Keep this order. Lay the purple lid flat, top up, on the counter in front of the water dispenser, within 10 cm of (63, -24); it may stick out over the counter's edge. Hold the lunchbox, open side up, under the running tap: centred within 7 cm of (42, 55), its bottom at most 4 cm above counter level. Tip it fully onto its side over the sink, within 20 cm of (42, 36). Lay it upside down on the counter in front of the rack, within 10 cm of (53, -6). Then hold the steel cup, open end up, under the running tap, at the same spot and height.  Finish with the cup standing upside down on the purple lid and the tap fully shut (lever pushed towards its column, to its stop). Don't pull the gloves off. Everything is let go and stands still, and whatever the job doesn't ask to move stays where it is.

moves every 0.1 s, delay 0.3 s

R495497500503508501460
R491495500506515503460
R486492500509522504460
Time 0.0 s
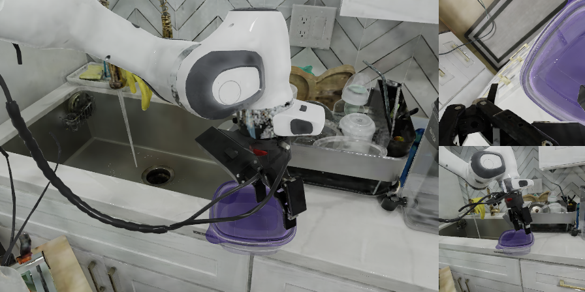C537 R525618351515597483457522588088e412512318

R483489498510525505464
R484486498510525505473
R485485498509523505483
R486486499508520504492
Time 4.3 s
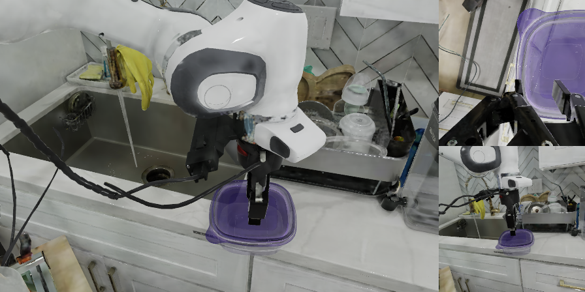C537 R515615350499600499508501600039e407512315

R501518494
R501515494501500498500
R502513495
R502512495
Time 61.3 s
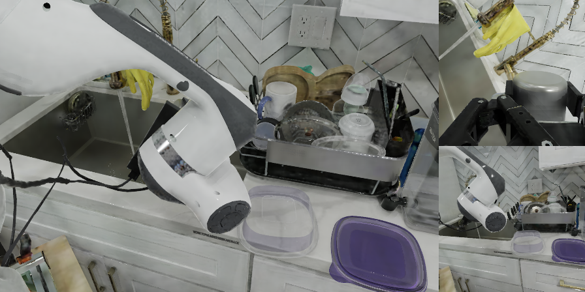C537 R477598412470506595557421523058e414512320

R531504466494504521490
R532503465494504522490
R532503465494504522490
R531503466494504522490
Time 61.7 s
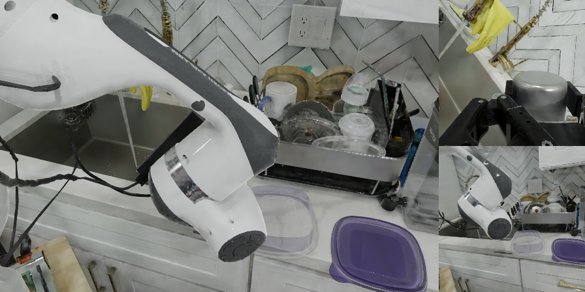C537 R488597403477504597571433520058e418512319

R532504466495504521490
R534505467495503521490
R533505469496503520490
R536507471497502519490
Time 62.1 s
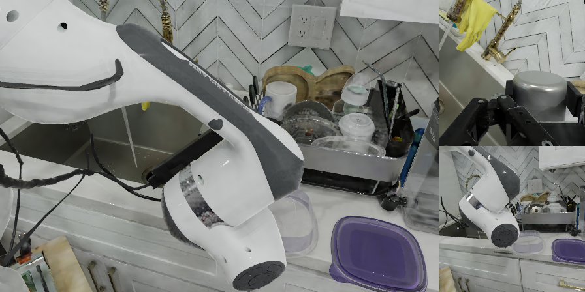C537 R498596393484503599583447516058e422513318

R538508472498502517490
R540510473498502517490
R543511474499502516490
R545511476499502515490
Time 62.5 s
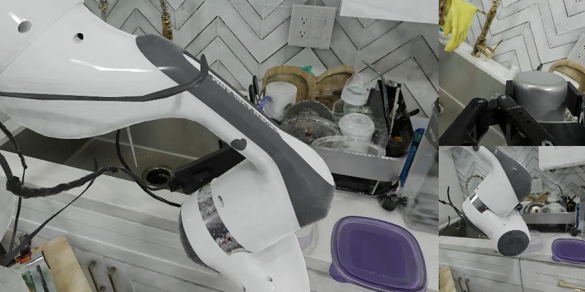C537 R510596384490502600591461510058e429514317

R546511477500502514490
R535509484500501511490
R537508484501502511490
R540507484502503512490
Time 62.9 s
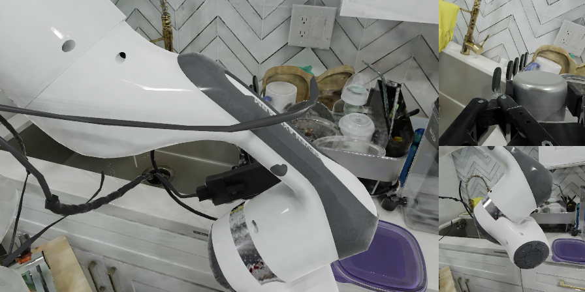C537 R523598377495502600595470506058e438517317

R545506481502504513490
R536505484502503511490
R538505483502503511490
R540506483502503512490
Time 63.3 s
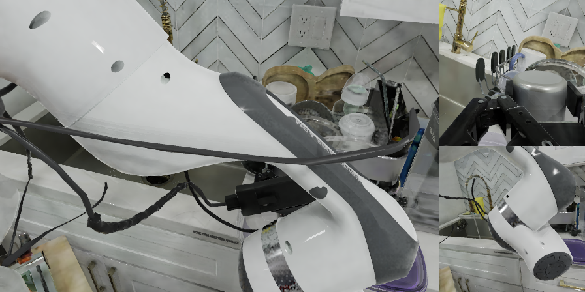C537 R532599374498501600597475503058e445520316

R545505481502504513490
R536505484502502511490
R538506483502502511490
R540507483502503512490
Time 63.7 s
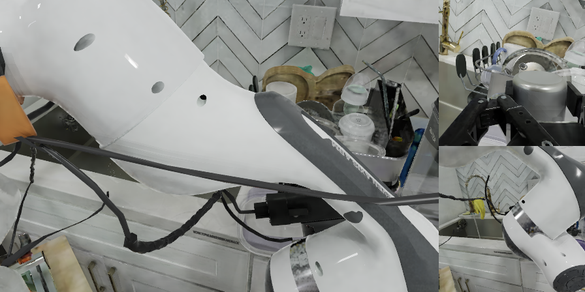C537 R543601369502499600598482498058e452523316

R546507481503504512490
R536506485502502511490
R536512485502502510490
R537516484502501509490
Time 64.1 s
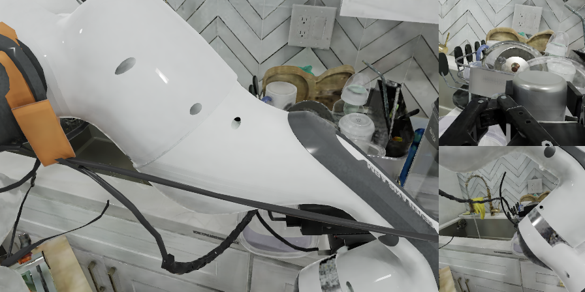C537 R553602365507498600599488493058e458528315

R540519483502502509490
R539525484502501508490
R534528487502500507490
R529527490502499507490
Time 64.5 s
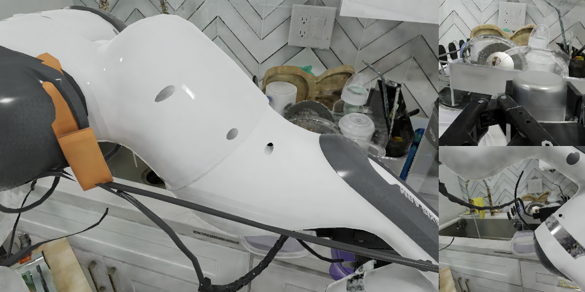C537 R563605361510498599599493490058e465533314

R524524492502499506490
R518514495502499506490
R514511496502499505490
R511509496502499505490
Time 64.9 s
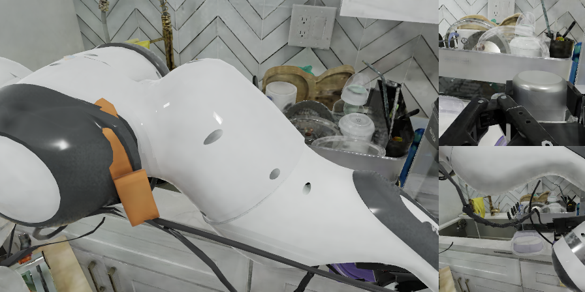C537 R572613358512498599599495488058e472541312

R509508496502499505490
R508508496502499505490
R508508497502500505490
R508508497502500505490
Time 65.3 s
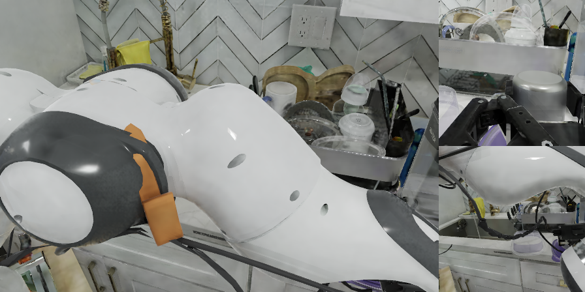C537 R575618357511498599599496489058e476546312

R508507497502500505490
R507506497502500504490
R506503497502500504490
R505503498502500504490
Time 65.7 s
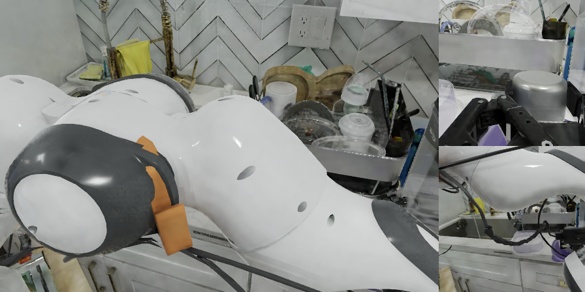C537 R576621356511498599599496489058e478548312

R505503498501500505490
R505503498501500505490
R504503498501500505490
R504503498501500505490
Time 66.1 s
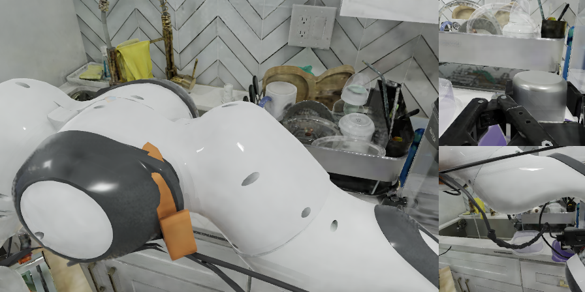C537 R576621356511497599599496489058e479549311

R503503498501500504490
R503502498
R502502499
R500503500
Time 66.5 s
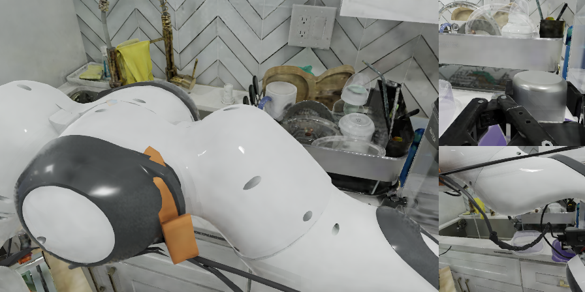C537 R577621356511496599599498489058e479550311

R499503500
R499503500
R499503500
R499503500
